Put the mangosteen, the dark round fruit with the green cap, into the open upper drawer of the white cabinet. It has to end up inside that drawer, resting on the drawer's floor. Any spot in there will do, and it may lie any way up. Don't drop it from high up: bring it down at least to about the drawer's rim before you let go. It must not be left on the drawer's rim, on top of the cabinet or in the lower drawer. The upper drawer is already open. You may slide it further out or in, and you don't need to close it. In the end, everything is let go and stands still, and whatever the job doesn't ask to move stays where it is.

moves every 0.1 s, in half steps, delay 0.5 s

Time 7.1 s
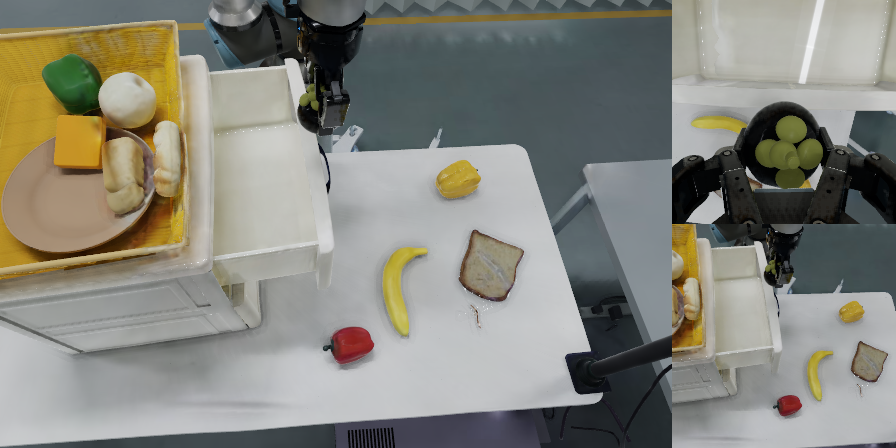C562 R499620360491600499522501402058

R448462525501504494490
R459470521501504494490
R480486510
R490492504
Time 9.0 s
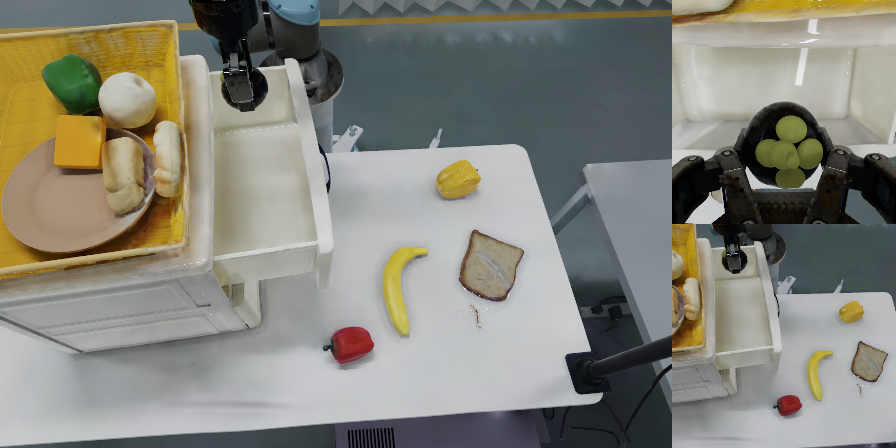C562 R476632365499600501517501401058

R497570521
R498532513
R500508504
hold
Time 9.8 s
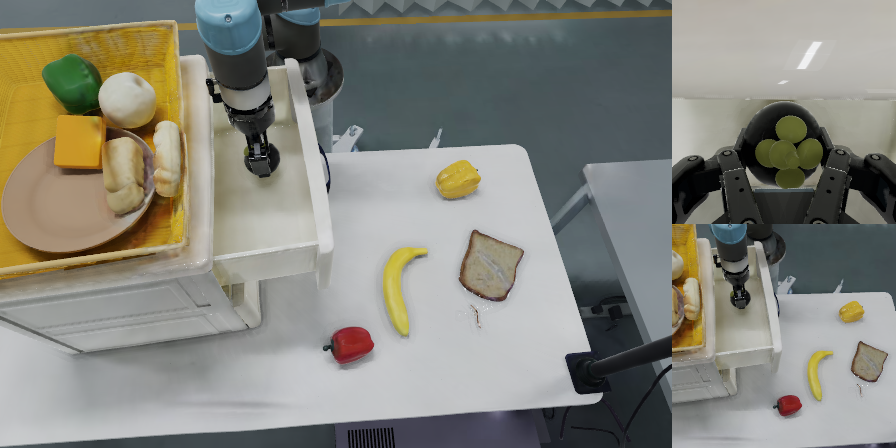C562 R475668371500600501517501401058

R501516502
R500514500
R500510500
R500506500
R500502500499500498530
R500502500499500498530
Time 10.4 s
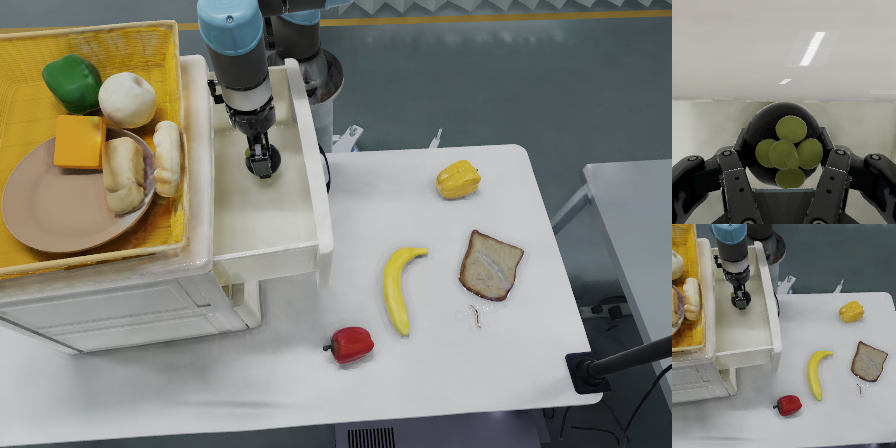C562 R475670371500600500517500401058

R500500500500500500530
R498498501500500500522
R500478500500500500508
R500460500
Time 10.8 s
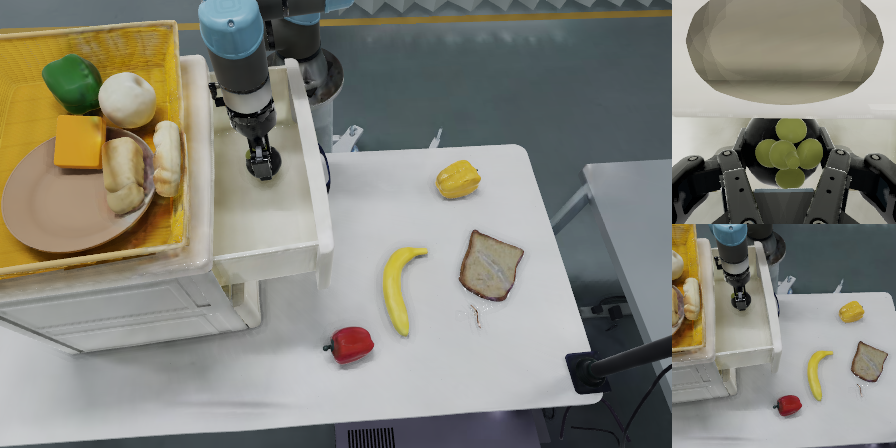C562 R475671371500600499517499401063

R500422504
R499400510
R497384518
R495388526
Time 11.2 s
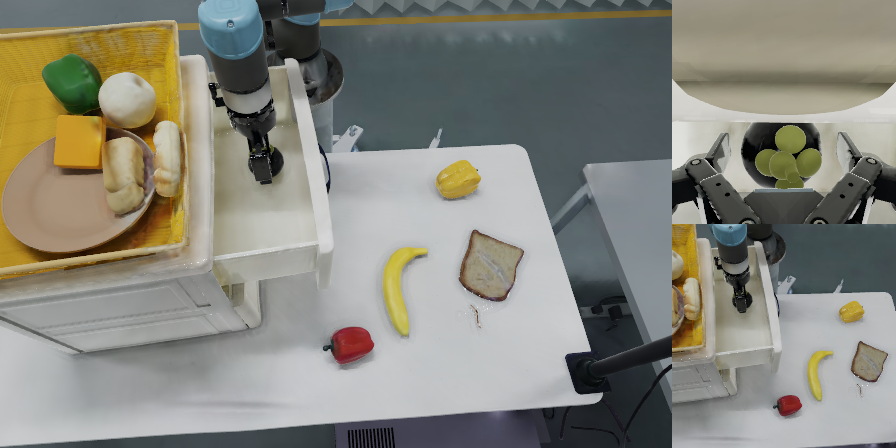C562 R475669371500600500517499401088

R495392541
R492396552
R492418552
R493438546
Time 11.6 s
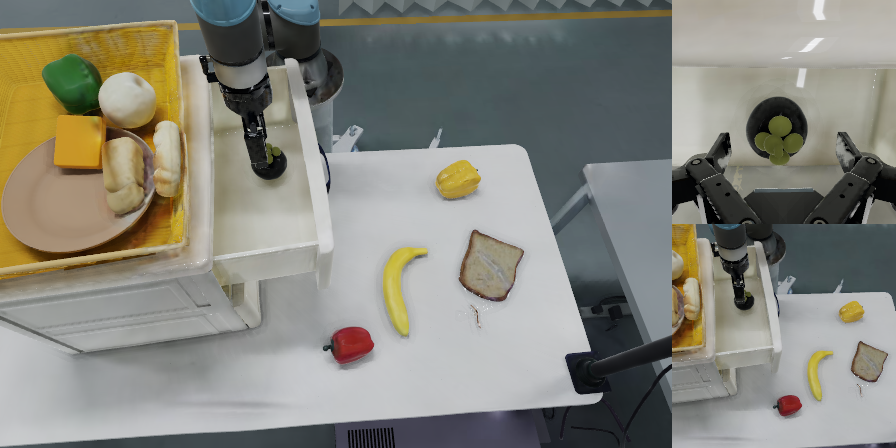C562 R475654373500600500517500401088

R498470527
R500486512
hold
hold
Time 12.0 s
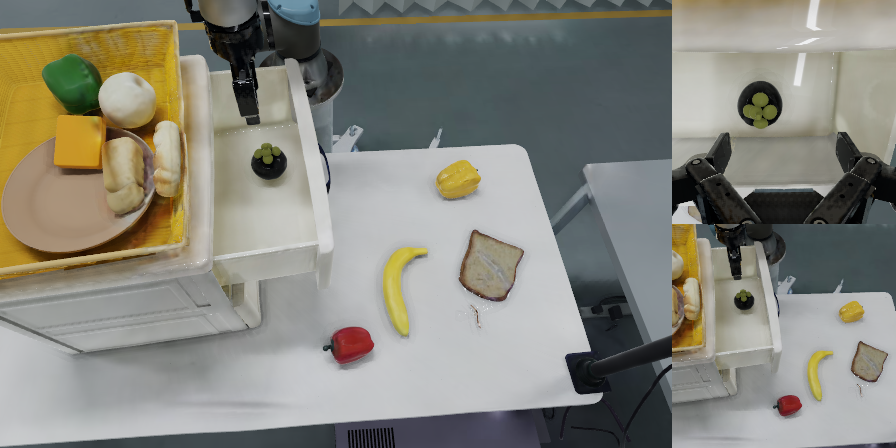C562 R473636381500600500517499401088

hold
hold
hold
hold
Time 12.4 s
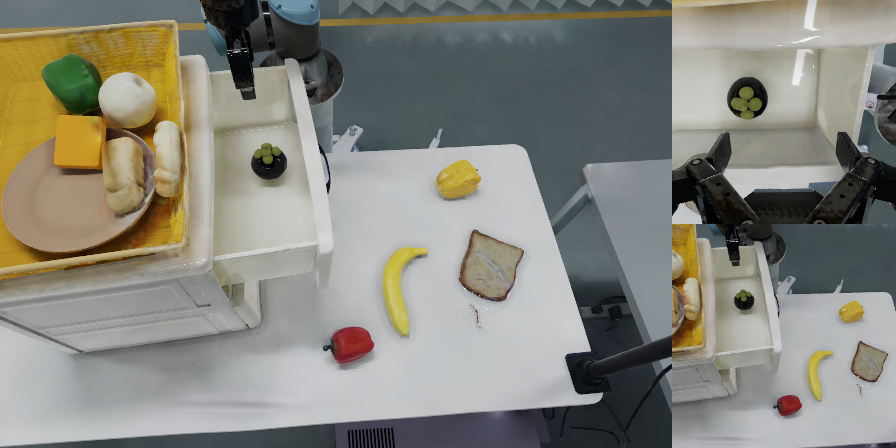C562 R473632384500600499517499401088

hold
hold
hold
hold
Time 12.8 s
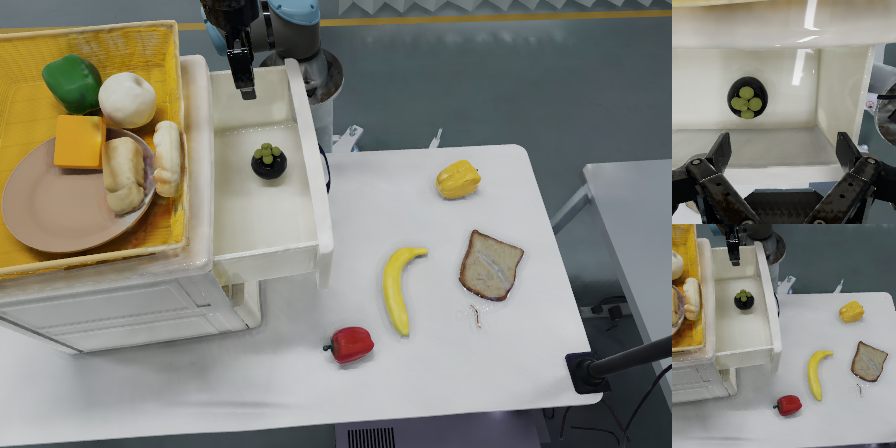C562 R473632384500600499517499401088

hold
hold
hold
hold
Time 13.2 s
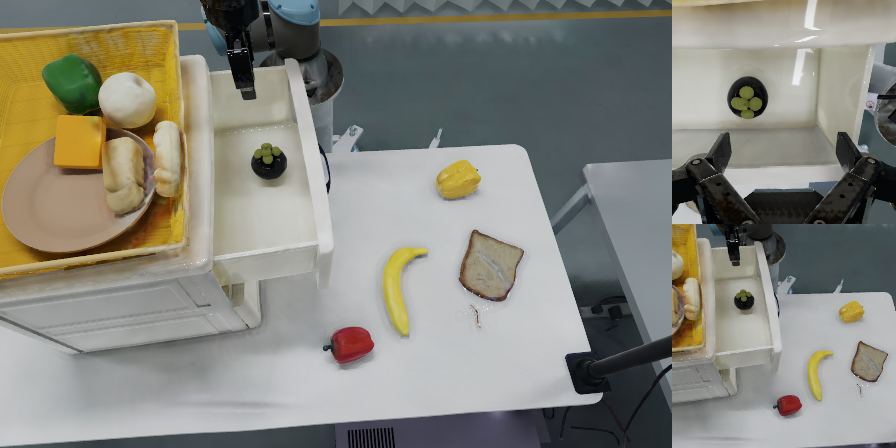C562 R473632384500600499517499401088

done
